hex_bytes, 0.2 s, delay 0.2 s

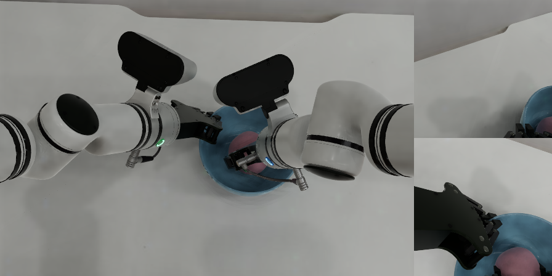R 66 787 329, -17 93 33, 89 0 46, 48. L 7 770 372, 48 78 42, 79 -16 -60, 4. Camera 838, 0 91 41, 100 0 0

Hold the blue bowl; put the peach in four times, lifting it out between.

8057FF801806804813000800800800800800800FFF
